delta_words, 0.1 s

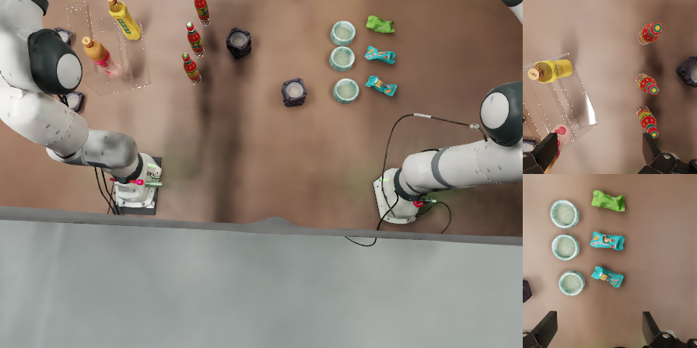R 520 766 680, -1 100 -9, 100 1 -5, 88. L -386 786 779, -4 100 -7, 99 3 -14, 88. Camera 1210, 0 98 18, 100 0 0

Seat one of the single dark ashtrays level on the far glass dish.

L left 10 down 5 away 1 tipaway 0 close 40
